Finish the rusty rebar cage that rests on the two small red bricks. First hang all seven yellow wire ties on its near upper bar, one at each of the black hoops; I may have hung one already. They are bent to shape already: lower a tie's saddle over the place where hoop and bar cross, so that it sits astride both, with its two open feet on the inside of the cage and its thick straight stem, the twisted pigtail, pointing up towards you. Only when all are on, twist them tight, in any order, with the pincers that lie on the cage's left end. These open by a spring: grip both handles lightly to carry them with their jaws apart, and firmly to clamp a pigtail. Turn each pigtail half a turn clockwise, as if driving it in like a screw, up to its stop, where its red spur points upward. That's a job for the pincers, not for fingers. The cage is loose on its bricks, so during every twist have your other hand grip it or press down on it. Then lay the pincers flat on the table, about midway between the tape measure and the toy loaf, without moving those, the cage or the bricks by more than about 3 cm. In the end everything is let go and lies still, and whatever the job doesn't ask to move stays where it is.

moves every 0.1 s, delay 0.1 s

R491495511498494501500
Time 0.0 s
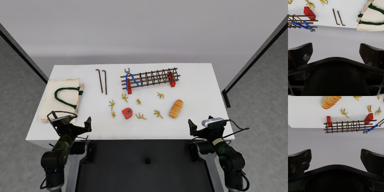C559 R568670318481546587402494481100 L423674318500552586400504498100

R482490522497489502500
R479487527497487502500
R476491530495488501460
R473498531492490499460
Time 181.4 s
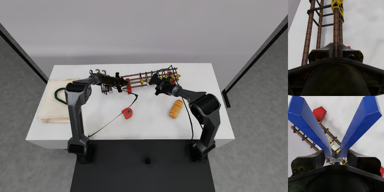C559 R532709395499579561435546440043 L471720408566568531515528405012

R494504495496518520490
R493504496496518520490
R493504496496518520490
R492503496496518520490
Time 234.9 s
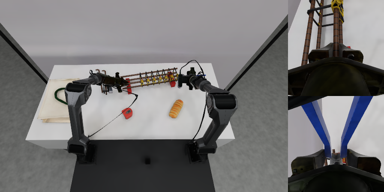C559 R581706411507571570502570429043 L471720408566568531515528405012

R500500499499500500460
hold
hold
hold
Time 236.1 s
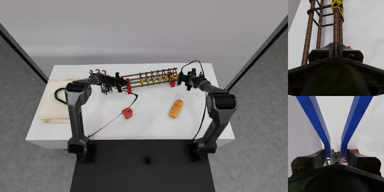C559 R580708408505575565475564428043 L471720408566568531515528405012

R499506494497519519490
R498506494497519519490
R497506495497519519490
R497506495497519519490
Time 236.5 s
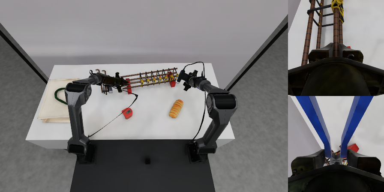C559 R578710406503579562449554433043 L471720408566568531515528405012

R496506495497519520490
R496505495497520520490
R495505495497520520490
R495505496496520519490
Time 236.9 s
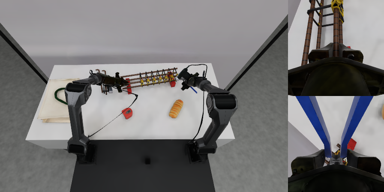C559 R576711404499581558427539444043 L471720408566568531515528405012

R495504496496519519490
R495504496496519519490
R494504497497519520490
R494504497497520520490
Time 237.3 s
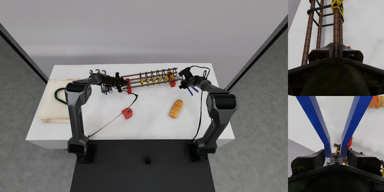C559 R574712402495583556413523457043 L471720408566568531515528405012

R493503497497520520490
R493503497496520519490
R493503497496519519490
R493503497496519519490
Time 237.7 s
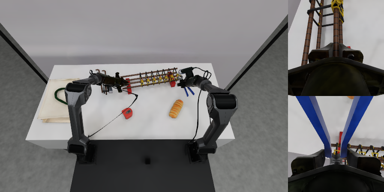C559 R570712401489583554402501478043 L471720408566568531515528405012

R492502498496519520490
R492502498496520520490
R493502498496520520490
R493501499496520519490
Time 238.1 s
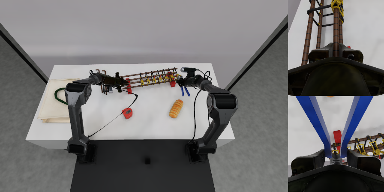C559 R567712401483582554402480499043 L471720408566568531515528405012

R493501499496519519490
R493501499495519520490
R493500500495519520490
R492500500495519520490
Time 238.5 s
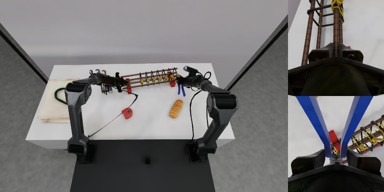C559 R564711402478581555410462520043 L471720408566568531515528405012

R492499500496519520490
R493499501496519520490
R494499501496519520490
R494498502495519520490
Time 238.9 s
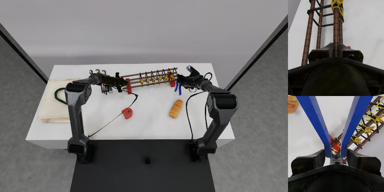C559 R561710403473578557425446539043 L471720408566568531515528405012

R494497502495519520490
R495497503495519520490
R496497503496519520490
R496496504496519520490
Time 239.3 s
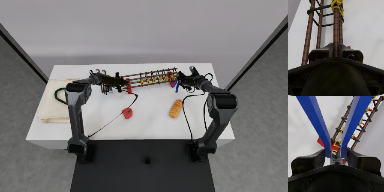C559 R559707404469574559447435554043 L471720408566568531515528405012

R497496504496519520490
R497496504495520520490
R498496504495519520490
R500496504495520520490
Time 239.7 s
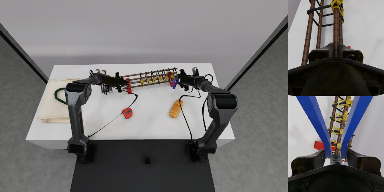C559 R558705406467570563473429565043 L471720408566568531515528405012

R500496505496520520490
R500496505496520520490
R501496505496519520490
R501497505495519520490
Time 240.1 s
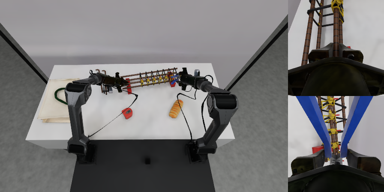C559 R557703409467566567502429570043 L471720408566568531515528405012

R501499503496513514490
R501500501497508508490
R501502500498504504490
R500502499499503503490
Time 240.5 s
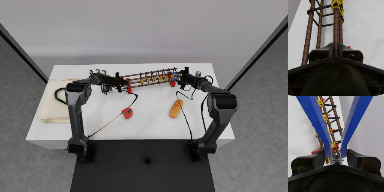C559 R558702410467564569515431571043 L471720408566568531515528405012

R500502499499502502490
R500503499499502502490
R500503499
R500502499
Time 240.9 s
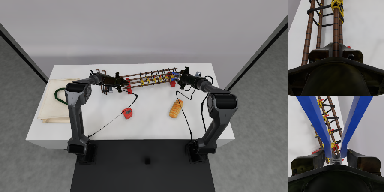C559 R558701410467564570518432571043 L471720408566568531515528405012

R500502499
R500503499
R500502499
R500502499
R500502499
R500502499499500500514
R500502499499500500505
R500502499
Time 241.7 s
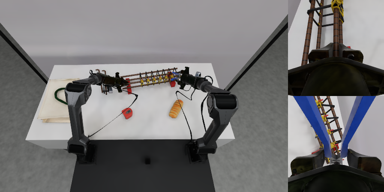C559 R558702410467564569520433572054 L471720408566568531515528405012

R501499501500500499493
R501497502501499499495
R501497502
R501497502
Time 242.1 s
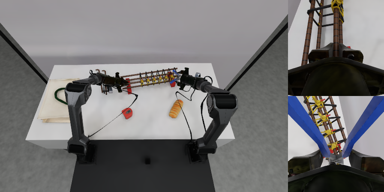C559 R558703409467565569519433572052 L471720408566568531515528405012

R501492498502500500506
R502487494
R504479485
R505471477
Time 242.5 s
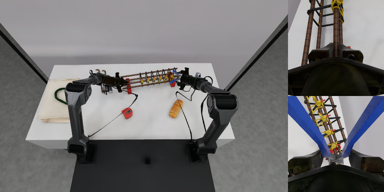C559 R558701408467565569518433572052 L471720408566568531515528405012

R497479477502496494500
R488489479503492488500
R482500481504488483500
R478504482504487481500
